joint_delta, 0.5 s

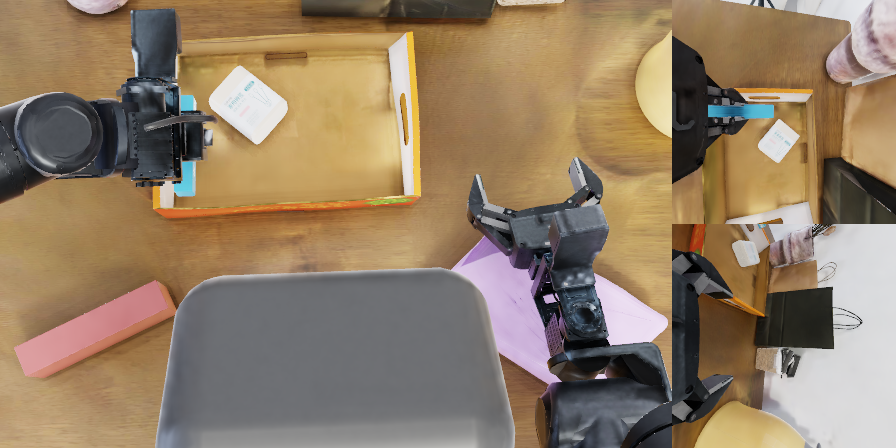R joints 40 -8 0 -118 -5 2 4, 357 -225 149, 95 14 -27, 15 -99 0, 107. L joints -55 50 -86 -103 125 25 63, 404 170 107, 26 0 -97, 0 -100 0, 16. Camera 85 -6 1082, 21 -1 -98, -2 -100 0

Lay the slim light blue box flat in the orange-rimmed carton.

L510489501510498483498494
